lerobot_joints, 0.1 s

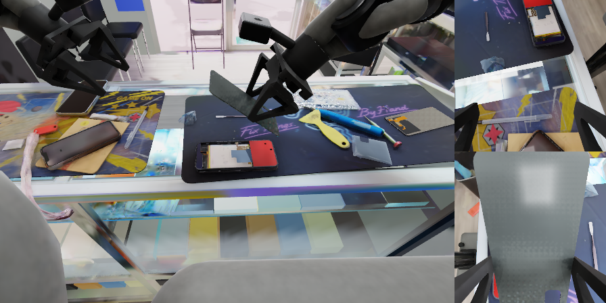R joints -86 60 -69 -123 59 35 -44, 404 8 120, 1 64 -77, 100 -2 -1, 71. L joints -72 77 -58 -86 47 -10 -94, 453 268 148, -12 -71 -70, -99 17 0, 88. Torso joints 680. Base. Camera 65 62 356, 68 -1 -73, -2 -100 0
{"right_j1.pos": -85.9, "right_j2.pos": 59.8, "right_j3.pos": -68.6, "right_j4.pos": -123.2, "right_j5.pos": 59.2, "right_j6.pos": 34.7, "right_j7.pos": -43.8, "right_grip.pos": 79, "left_j1.pos": -72.1, "left_j2.pos": 76.5, "left_j3.pos": -58.2, "left_j4.pos": -86.4, "left_j5.pos": 47.2, "left_j6.pos": -10.3, "left_j7.pos": -93.9, "left_grip.pos": 98, "t1.pos": 680.0, "forward.pos": 0.0, "left.pos": 0.0, "turn_left.pos": 0.0}

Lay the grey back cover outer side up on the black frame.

{"right_j1.pos": -89.5, "right_j2.pos": 52.9, "right_j3.pos": -68.7, "right_j4.pos": -123.0, "right_j5.pos": 55.8, "right_j6.pos": 46.1, "right_j7.pos": -44.1, "right_grip.pos": 74, "left_j1.pos": -72.1, "left_j2.pos": 76.4, "left_j3.pos": -57.9, "left_j4.pos": -85.9, "left_j5.pos": 46.8, "left_j6.pos": -10.5, "left_j7.pos": -94.4, "left_grip.pos": 100, "t1.pos": 680.0, "forward.pos": 0.0, "left.pos": 0.0, "turn_left.pos": 0.0}
